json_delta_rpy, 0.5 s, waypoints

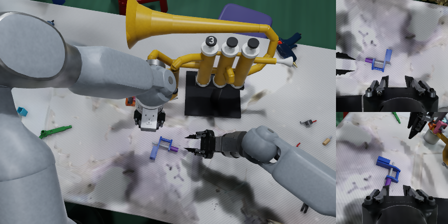R 424 63 84, 13 68 -72, 95 13 30, 32. L 422 194 157, -1 9 -100, -15 98 9, 40. Camera 95 58 1046, 41 9 -91, 21 -98 0

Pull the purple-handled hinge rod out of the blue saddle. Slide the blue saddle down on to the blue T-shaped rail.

{"right": {"position": {"x": -7.2, "y": -18.1, "z": -15.9}, "rotation": {"roll": -7.8, "pitch": 20.6, "yaw": -12.5}, "grip": 0.31}, "left": {"position": {"x": -30.7, "y": -27.9, "z": -63.2}, "rotation": {"roll": 1.3, "pitch": 1.2, "yaw": -11.9}}}
